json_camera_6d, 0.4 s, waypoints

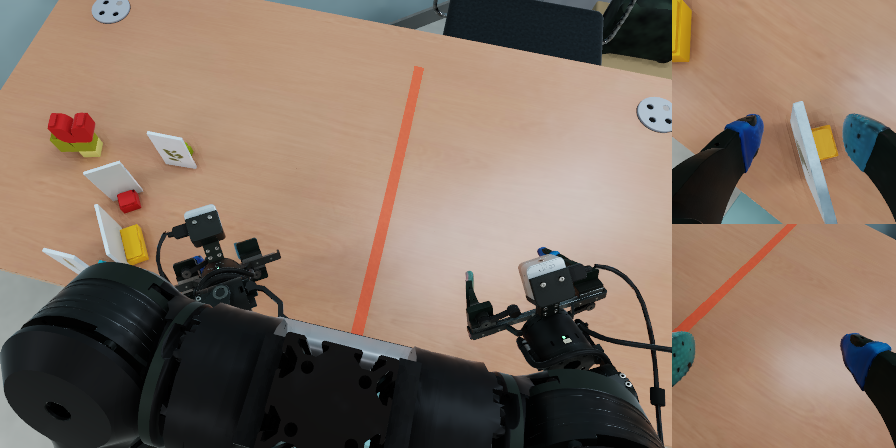R 225 57 630, -19 -63 75, 95 -31 -2, 92. L -178 49 739, -27 -24 93, 93 -31 19, 49. Camera 797, 0 -39 -92
{"right": {"position": [0.225, 0.057, 0.630], "rotation": [-0.244, -0.711, -0.660, 0.951, -0.309, -0.019], "gripper": 0.092}, "left": {"position": [-0.178, 0.049, 0.739], "rotation": [-0.240, -0.919, -0.312, 0.932, -0.308, 0.192], "gripper": 0.049}}

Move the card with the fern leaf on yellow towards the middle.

{"right": {"position": [0.225, 0.057, 0.630], "rotation": [-0.244, -0.711, -0.660, 0.951, -0.309, -0.019], "gripper": 0.092}, "left": {"position": [-0.179, 0.050, 0.741], "rotation": [-0.241, -0.920, -0.310, 0.931, -0.309, 0.193], "gripper": 0.000}}
